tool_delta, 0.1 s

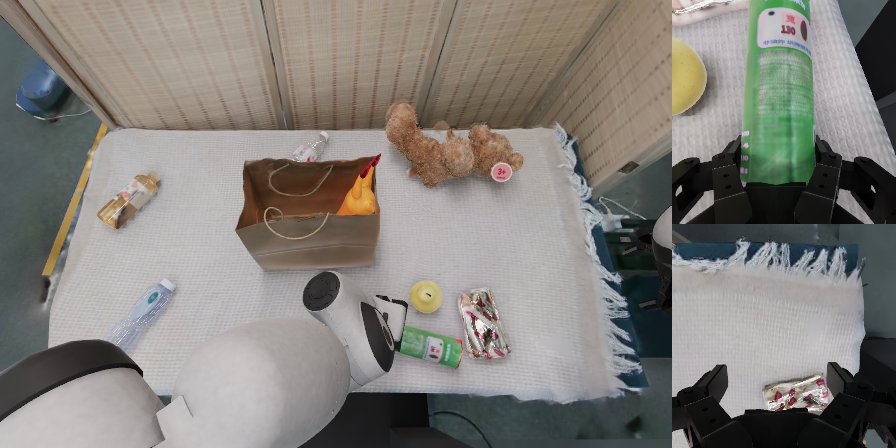R 532 627 163, 0 100 0, 0 0 -100, 85. L 116 857 91, 44 89 -11, -25 0 -97, 54. Camera 892, 0 92 39, 100 0 0

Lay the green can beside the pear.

R500500500500500500499 L501501499500500500481
